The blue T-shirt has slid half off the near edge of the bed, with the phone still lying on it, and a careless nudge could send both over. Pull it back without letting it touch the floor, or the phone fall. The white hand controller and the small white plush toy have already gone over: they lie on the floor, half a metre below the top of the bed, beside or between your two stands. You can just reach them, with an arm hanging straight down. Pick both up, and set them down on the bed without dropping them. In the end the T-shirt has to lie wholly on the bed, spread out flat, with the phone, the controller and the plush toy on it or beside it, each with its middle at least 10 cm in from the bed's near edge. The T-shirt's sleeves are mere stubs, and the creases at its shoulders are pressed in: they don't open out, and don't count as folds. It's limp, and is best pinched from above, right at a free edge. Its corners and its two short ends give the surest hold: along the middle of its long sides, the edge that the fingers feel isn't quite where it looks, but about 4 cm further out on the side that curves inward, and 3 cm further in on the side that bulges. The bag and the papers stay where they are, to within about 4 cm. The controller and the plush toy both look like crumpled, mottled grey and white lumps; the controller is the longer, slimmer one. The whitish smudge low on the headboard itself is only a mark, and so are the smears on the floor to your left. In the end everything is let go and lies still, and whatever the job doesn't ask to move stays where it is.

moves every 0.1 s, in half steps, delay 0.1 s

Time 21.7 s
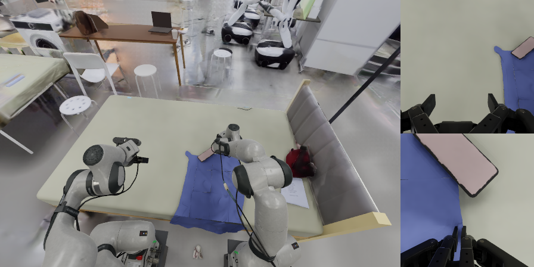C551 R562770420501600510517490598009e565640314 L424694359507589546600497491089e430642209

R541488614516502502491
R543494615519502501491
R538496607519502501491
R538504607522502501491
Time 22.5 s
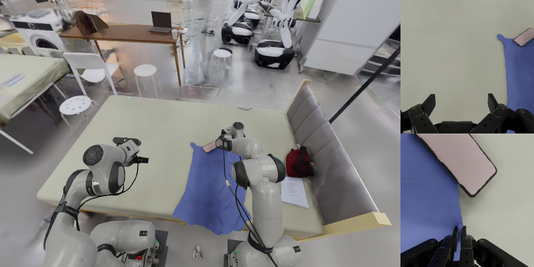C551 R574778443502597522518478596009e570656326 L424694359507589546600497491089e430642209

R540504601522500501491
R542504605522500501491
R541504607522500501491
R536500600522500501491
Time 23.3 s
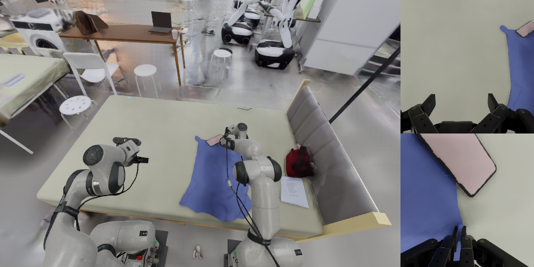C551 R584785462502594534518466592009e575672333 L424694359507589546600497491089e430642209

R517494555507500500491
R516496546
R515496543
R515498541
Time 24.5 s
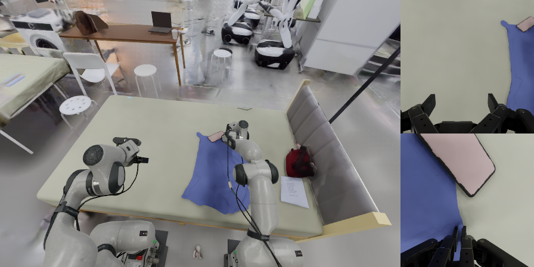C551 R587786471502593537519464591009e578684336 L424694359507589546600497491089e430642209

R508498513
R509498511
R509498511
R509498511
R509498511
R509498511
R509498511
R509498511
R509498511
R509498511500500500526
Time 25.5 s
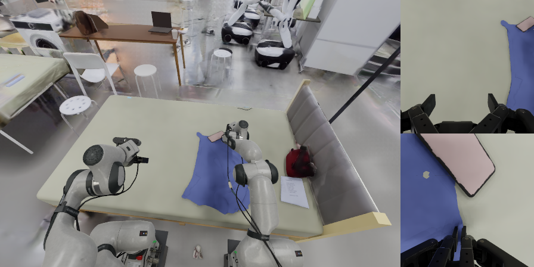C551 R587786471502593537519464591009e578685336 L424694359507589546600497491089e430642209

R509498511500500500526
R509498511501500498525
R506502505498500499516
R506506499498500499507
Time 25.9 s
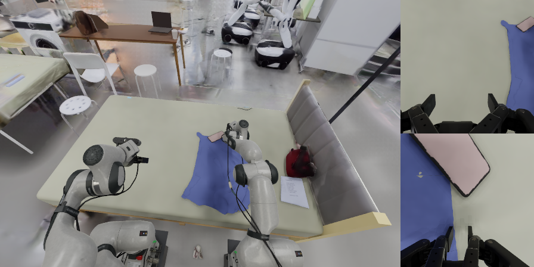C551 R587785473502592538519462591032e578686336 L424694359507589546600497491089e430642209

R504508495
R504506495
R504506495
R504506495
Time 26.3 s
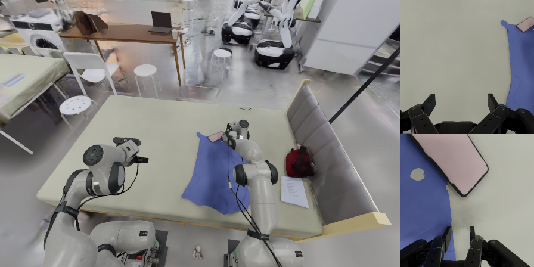C551 R588785473502592538519462591035e578686336 L424694359507589546600497491089e430642209

R504506495
R504506495
R504506495
R503486485
R503464475
R505434459
R506404445
R511382427
R514364416
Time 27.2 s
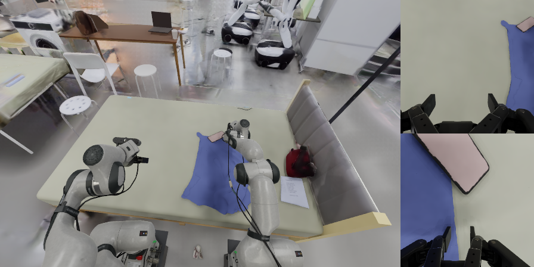C551 R589781471502593537519463591035e579680335 L424694359507589546600497491089e430642209

R526362396
R520392408
R529400395
R536404385
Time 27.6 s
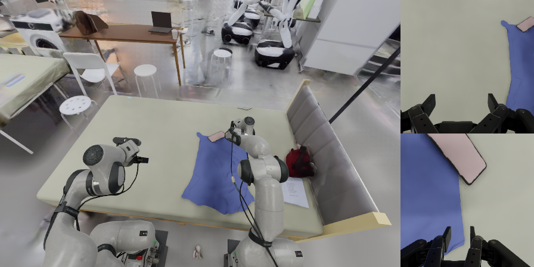C551 R592768462502593537519464591035e579662330 L424694359507589546600497491089e430642209

R547400374
R554392364
R537408391
R535406387
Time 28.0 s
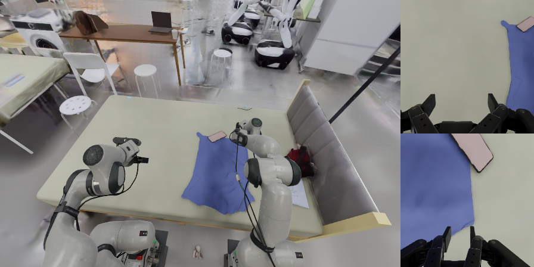C551 R601758448502593536519465591035e582647320 L424694359507589546600497491089e430642209

R530412394
R534414391
R525428414
R511442437
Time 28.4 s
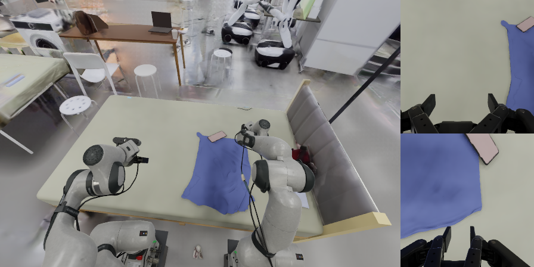C551 R606751438502594535519465592035e584638313 L424694359507589546600497491089e430642209

R499456460
R493466473
R494470481
R499470484
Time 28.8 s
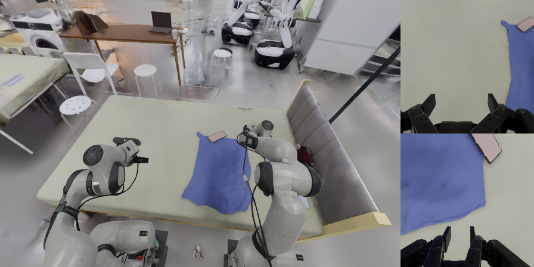C551 R606748434502593535518465592035e585633308 L424694359507589546600497491089e430642209

R500472483
R501478486
R500488490
R501496496
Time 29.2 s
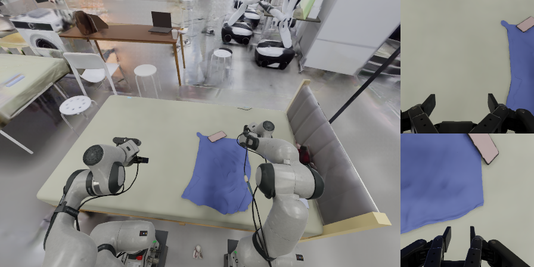C551 R606745432502593537518463591035e584631305 L424694359507589546600497491089e430642209

hold
R501506506
R500506507
R500504507
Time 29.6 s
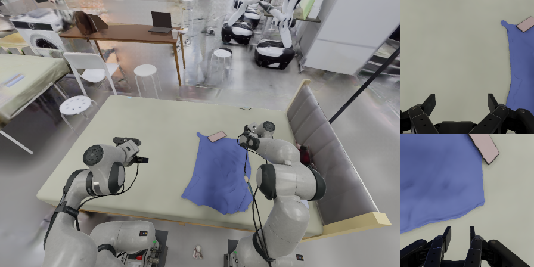C551 R606744431502593537519463591035e584631304 L424694359507589546600497491089e430642209

R501504508
R501504508
R501504508
R501504508
R501504508
R501502508
R503500507
R501500506
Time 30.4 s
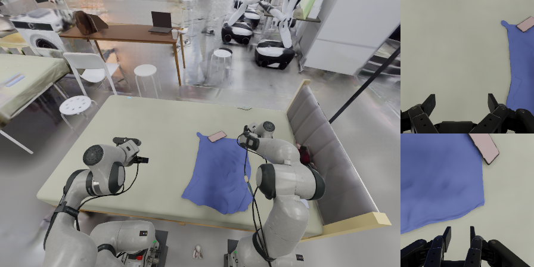C551 R606745431502593537519463591035e584631305 L424694359507589546600497491089e430642209

hold
hold
hold
hold
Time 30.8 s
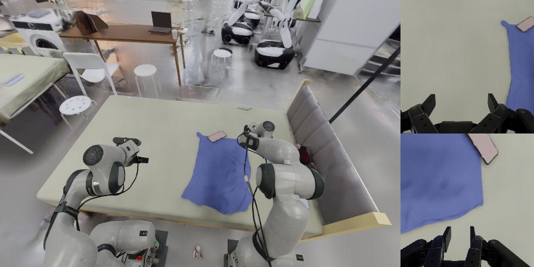C551 R606745432502593538519463591035e584631305 L424694359507589546600497491089e429642209

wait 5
L522514494496506502500
L544528487492514504500
L567542479487520508500
L583552474484526508500
L590556471483526510500
L568542478486520505500
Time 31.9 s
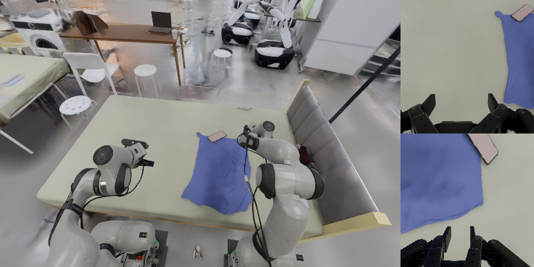C551 R606745432502593538519463591035e584631305 L434700356507591540598501480089e427642209

L566542477486520505500
L569544476484520505500
L580550472483524507500
L566540477485518507500
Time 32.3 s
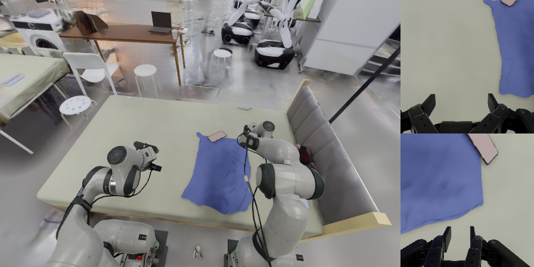C551 R606745432502593538519463591035e584631305 L443706353508594534595503470089e423640212

L569542476485520507500
L572544476484520505500
L582550473483522507500
L565540478486518505500
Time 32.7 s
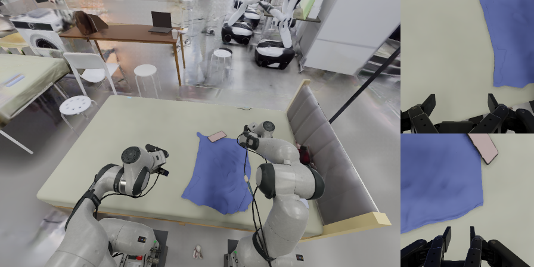C551 R606745432502593538519463591035e584631305 L452712350507596527592505460089e420636216

L567540479485518507500
L573540481485520507500
L586544481484522505500
L573534488488518503500
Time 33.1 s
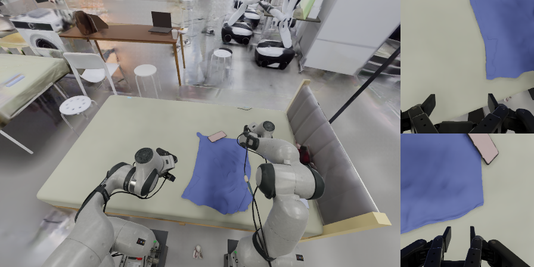C551 R606745432502593537519463591035e584631305 L461719346505598520587505451089e419631221

L574536490486518505500
L577538489486520505500
L588542485485522507500
L573534488486518505500
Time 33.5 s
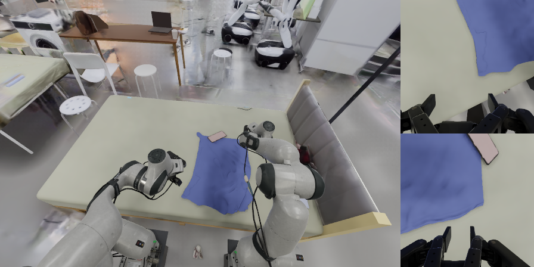C551 R606745432502593537519463591035e584631305 L469724344504599514582505443089e419627228

L575536485486516505500
L579540480486514502500
L586546473486516502500
L571536480489512502500
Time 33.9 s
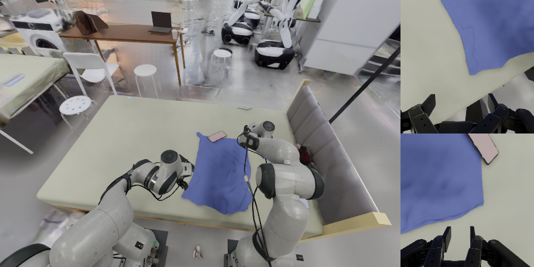C551 R606745432502593537519463591035e584631305 L478730340501600508577504436089e421622237

L570540474489510502500
L572542468490506500500
L579548459488506499500
L565538465491504499500
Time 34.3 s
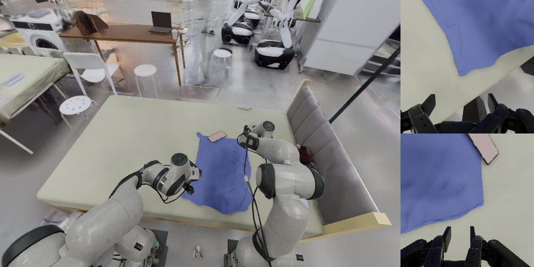C551 R606745432502593537519463591035e584631305 L488737335500600502572501430089e425618246

L563538461491502499500
L562540456492498497500
L569546446494498495500
L556536457495498496500
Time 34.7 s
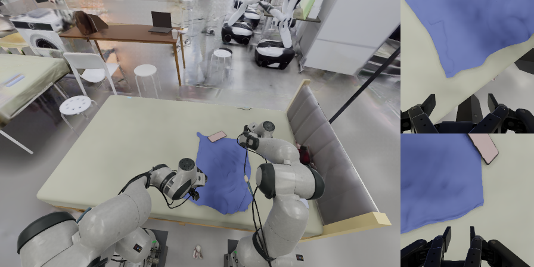C551 R606745432502593537519463591035e584631305 L494743330500600499571499429089e427616251

L551540450496494495500
L548544444495490494500
L551550433496488492500
L537540445497490493500
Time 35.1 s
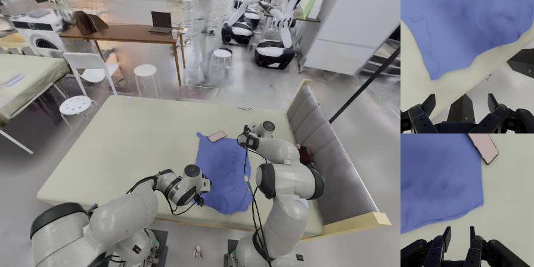C551 R606745432502593537519463591035e584631305 L502749321503600496572495431089e430615255

L531542441497488493500
L529542437499484492500
L531548426500482490500
L523538440500486493500
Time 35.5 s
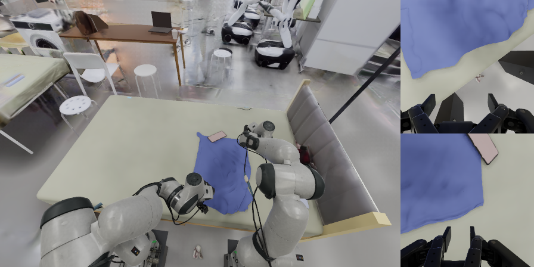C551 R606745432502593537519463591035e584631305 L507755312507600494575491435089e432615258

L522542439502486494500
L522546439503484492500e524500508
L524554429501484491500
L518544441502488494500
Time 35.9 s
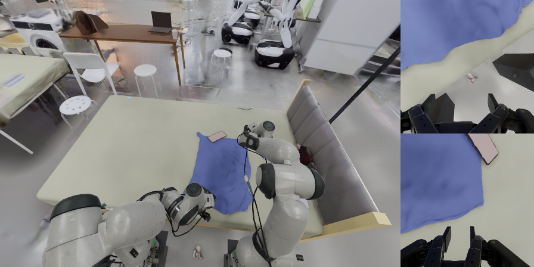C551 R606745432502593537519463591035e584631305 L511762303511599495579488440089e435615260

L514550443501490496500
L516556445501492496500
L519566437501492496500
L513556448500494497500
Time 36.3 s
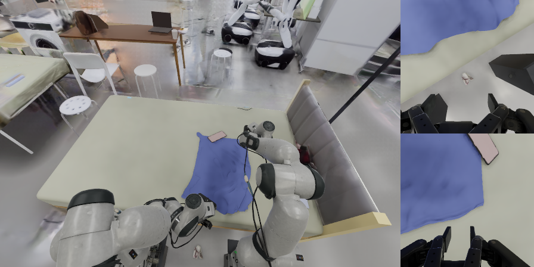C551 R606745432502593537519463591035e584631305 L513769295513599497580487442089e441615264

L512562447
L510568448497498500500
L514578443499502502500
L510566453
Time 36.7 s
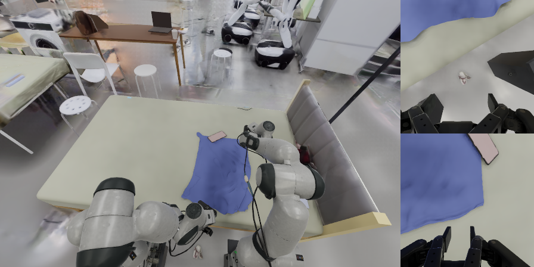C551 R606745432502593537519463591035e584631305 L514777288513599497580487441089e451617273

L507574456498506503500
L504580461498508503500
L509588460499512504500
L512570467498510503500
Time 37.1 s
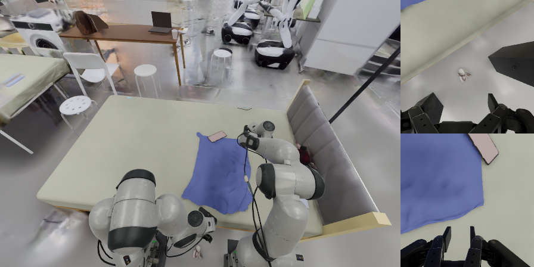C551 R606745432502593537519463591035e584631305 L513788282511599496577489438089e463623281

L511578471498514506500
L509584477500518507500
L507594480501524508500
L509576484501520506500
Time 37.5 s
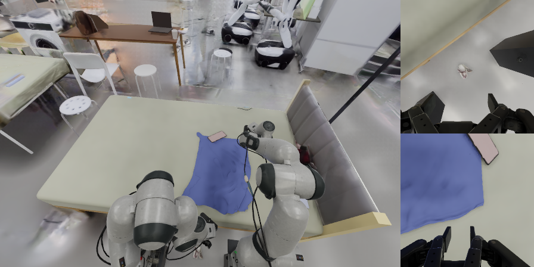C551 R606745432502593537519463591035e584631305 L513797278507600494574491434089e474629283

L506582485501524506500
L504588488501528508500
L504596488500532510500
L506578492503526507500
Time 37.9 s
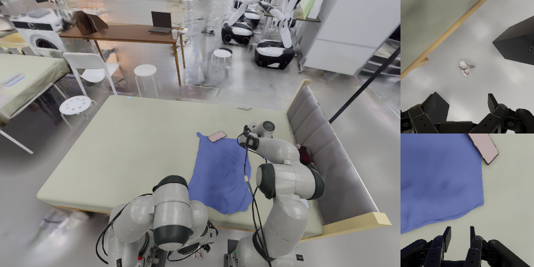C551 R606745432502593537519463591035e584631305 L512808275501600493567494426089e486638283

L505584489501526508500
L504588488501528508500
L502596487500532510500
L503578490500526507500
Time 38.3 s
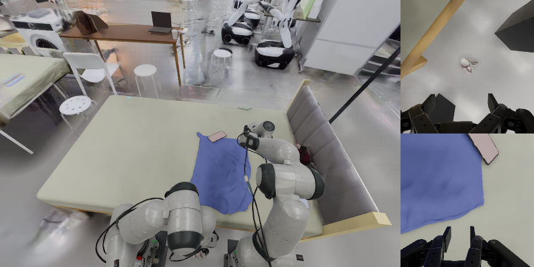C551 R606745432502593537519463591035e584631305 L511819272496600494559497419089e495648281

L501584488501528508500
L500588490500530510500
L499598487501532513500
L501578488500526510500
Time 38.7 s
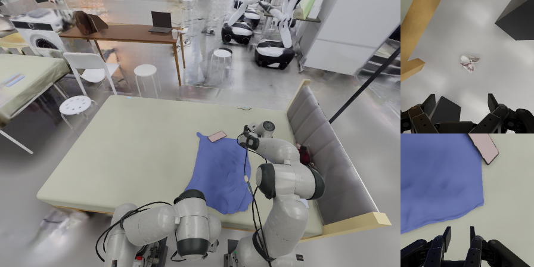C551 R606745432502593537519463591035e584631305 L510832269490599495547500412089e502660277

L501584488500526510500
L499588487499530512500
L497596488499534514500
L499578492500526510500
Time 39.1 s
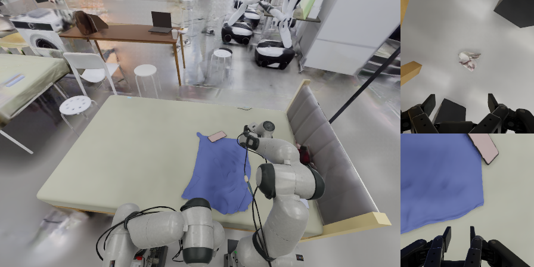C551 R606745432502593537519463591035e584631305 L508843267484599496536502407089e507671272

L500582493500526510500
L499588492500526510500
L499598492501528513500
L502580494500524510500
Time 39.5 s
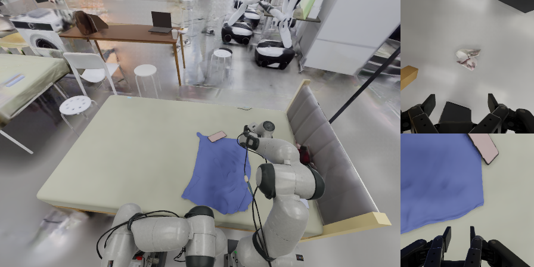C551 R606745432502593537519463591035e584631305 L507853265480598498528503404089e509680268

L502586497500522507500
L501590498500520507500
L502600501500520507500
L502580504500516507500
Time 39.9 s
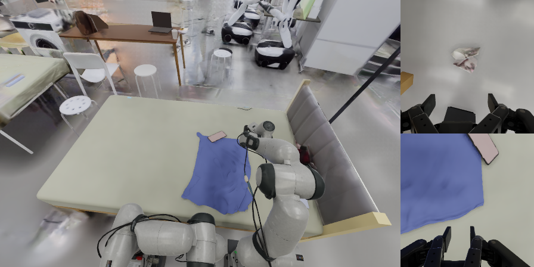C551 R606745432502593537519463591035e584631305 L507866263476597499519504402089e510693264

L504586505501514506500
L505588506499512504500
L507588507500510503500
L507582507500510503500
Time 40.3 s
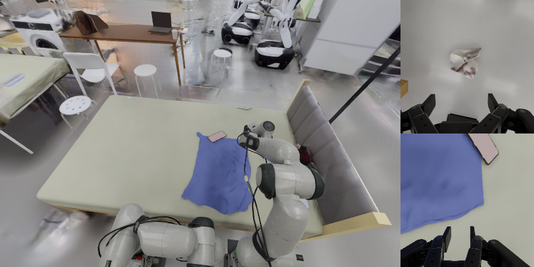C551 R606745432502593537519463591035e584631305 L506877264475597500515504401089e510704263

L504574508500508503500
L505562506500508503500
L507552507500508503500
L508542506500508503500
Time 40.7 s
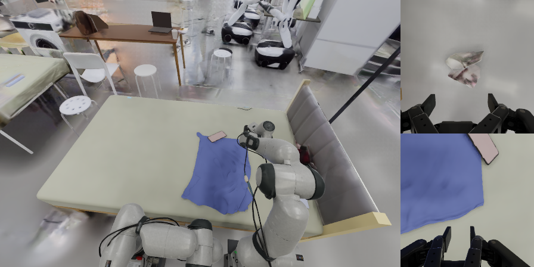C551 R606745432502593537519463591035e584631305 L506886264474597501515505401089e509712263

L506536505500508503500
L505530506499506502500
L504528505499506502500
L503526507500506503500
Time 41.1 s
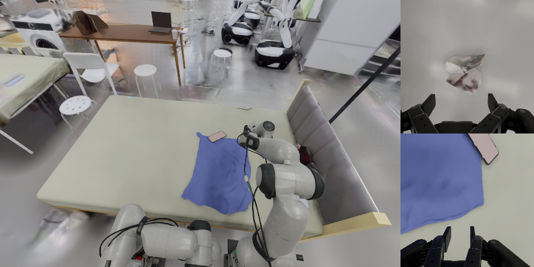C551 R606745432502593537519463591035e584631305 L507890264475597501514505401089e507717263

L504526505500506503500
L502520504500506503500
L502514504500506503500
L502508504500506503500
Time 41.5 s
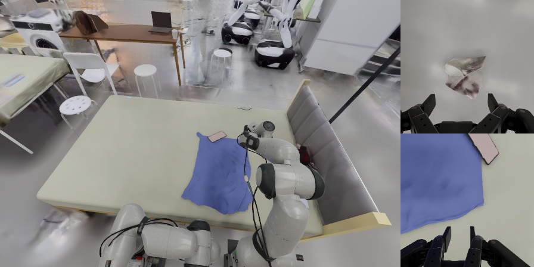C551 R606745432502593537519463591035e584631305 L507893265475597501514505401089e507719263

L502506504500506503500
L502504504499506504500
L500504503499506504500
L500502503499506502500
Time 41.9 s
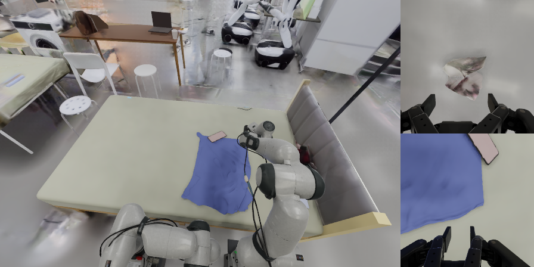C551 R606745432502593537519463591035e584631305 L507893265474596501513505401089e507720263

hold
hold
hold
hold
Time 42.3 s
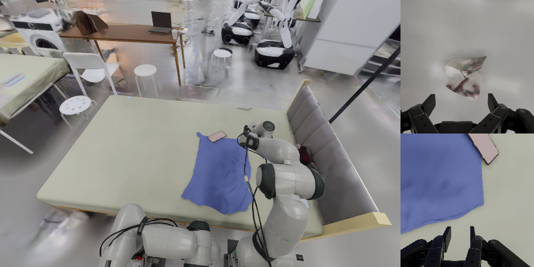C551 R606745432502593537519463591035e584631305 L507893265473596501511504401089e506720263

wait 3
L498516496502498501500
L496528492
L494534491
L496538492
L496536495
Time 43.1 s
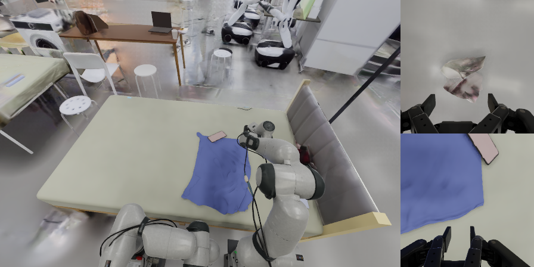C551 R606745432502593537519463591035e584631305 L506897264473596502510504401089e505723262

L500532497503494500500
L501528498503494500500
L501522498503494500500
L501520498503494500500
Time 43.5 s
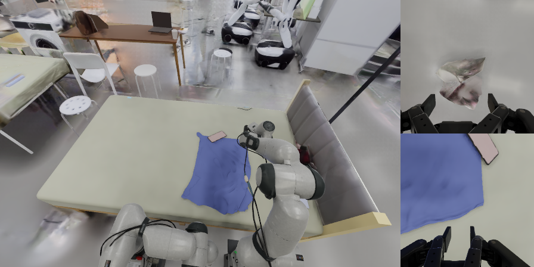C551 R606745432502593537519463591035e584631305 L506901264474596502510504401089e504727262

L501520498503494502500
L500518500503492502500
L502514501503492502500
L502510501503492500500
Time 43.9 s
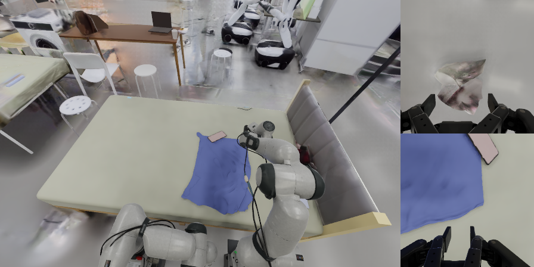C551 R606745432502593537519463591035e584631305 L506903264473596502509504401089e503729262

L500506500503492500500
L498504499503492500500
L501502498503492500500
L501502498503492500500
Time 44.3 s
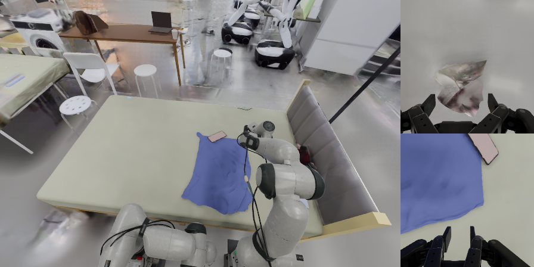C551 R606745432502593537519463591035e584631305 L506903264473596502510505401089e503730262

L501502498503494500500
hold
hold
hold
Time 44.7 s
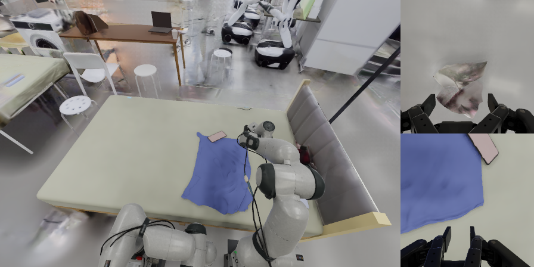C551 R606745432502593537519463591035e584631305 L506904264473596502513506401089e502730261

hold
hold
hold
hold
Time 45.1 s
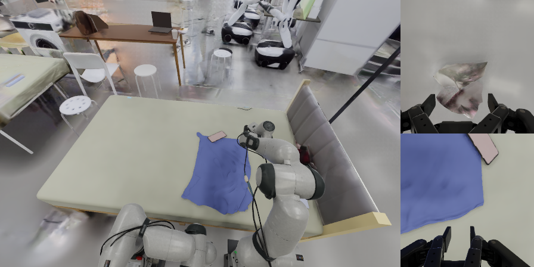C551 R606745432502593537519463591035e584631305 L506904264473596502513506401089e502730261

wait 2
L498498499499500502460
L498498499499500502460
L500498500499500502460
L500498500500500500460
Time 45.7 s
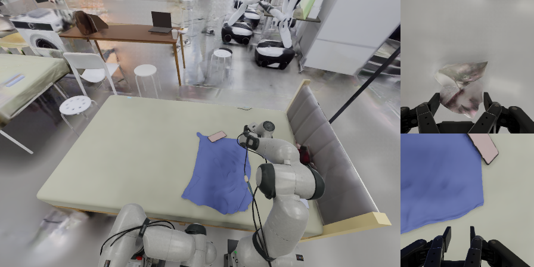C551 R606745432502593537519463591035e584631305 L506904264473596502513506401072e502730261

L500498500500500500460
L500498497498500499460
L500498497498500499460
L500498497498500499460
